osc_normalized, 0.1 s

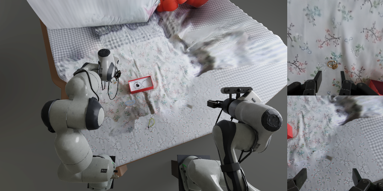R 346 -352 393, 47 0 -88, 4 -100 2, 88. L 603 271 82, 0 0 -100, 41 -91 0, 40. Camera 75 49 1190, 35 -1 -94, 2 -100 2

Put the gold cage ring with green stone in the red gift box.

[0.000, 0.000, 0.000, 0.000, 0.000, 0.000, -1.00, 0.000, 0.002, -0.026, 0.000, 0.000, 0.000, 0.09]
